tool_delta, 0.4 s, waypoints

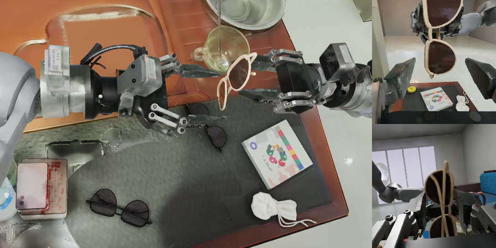R 212 471 252, -96 -23 -16, -16 0 99, 42. L 198 531 248, 100 0 10, 10 -2 -99, 68. Camera 857, 26 91 34, 96 -27 0

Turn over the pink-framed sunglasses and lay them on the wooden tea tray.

R500500500500499500458 L501500503500500500432
